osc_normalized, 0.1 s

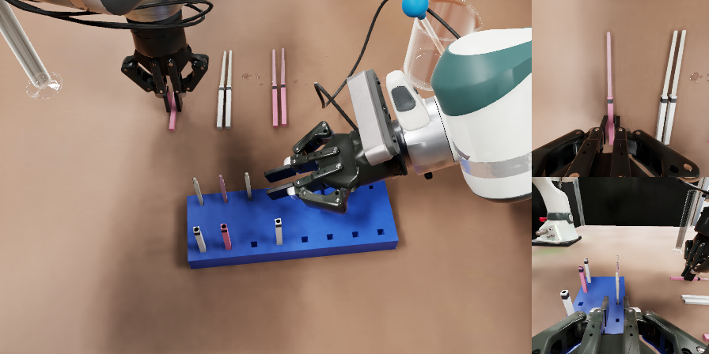R 388 32 65, -13 92 -37, 99 14 0, 23. L 565 205 18, -16 0 -99, 5 -100 0, 13. Camera 6 0 706, 52 6 -85, 5 -100 -5

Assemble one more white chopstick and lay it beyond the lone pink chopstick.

[0.000, 0.000, 0.000, 0.000, 0.000, 0.000, 0.50, -0.012, -0.011, 0.133, -0.004, -0.009, 0.001, 0.70]
